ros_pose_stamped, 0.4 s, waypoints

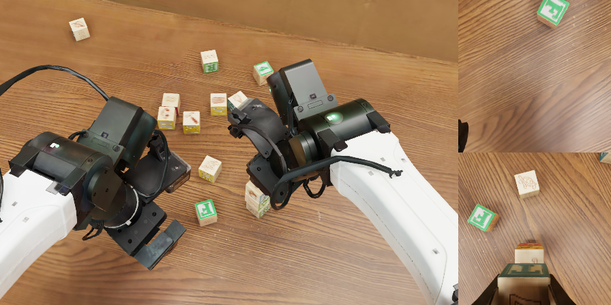R 363 42 140, 21 37 -91, 88 -48 1, 29. L 248 189 138, 22 -12 -97, -48 -88 0, 97. Camera 2 10 819, 49 11 -87, 23 -97 0
right_pose: {position: {x: 0.3630, y: 0.0416, z: 0.1404}, orientation: {x: -0.840, y: -0.498, z: -0.188, w: 0.108}}
right_gripper: {position: 0.0290}
left_pose: {position: {x: 0.2485, y: 0.1891, z: 0.1376}, orientation: {x: 0.961, y: -0.247, z: 0.121, w: 0.032}}
left_gripper: {position: 0.0975}

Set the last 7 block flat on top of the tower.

right_pose: {position: {x: 0.3667, y: 0.0466, z: 0.1126}, orientation: {x: -0.840, y: -0.502, z: -0.173, w: 0.111}}
right_gripper: {position: 0.0184}
left_pose: {position: {x: 0.2484, y: 0.1892, z: 0.1376}, orientation: {x: 0.961, y: -0.247, z: 0.121, w: 0.032}}
left_gripper: {position: 0.0977}
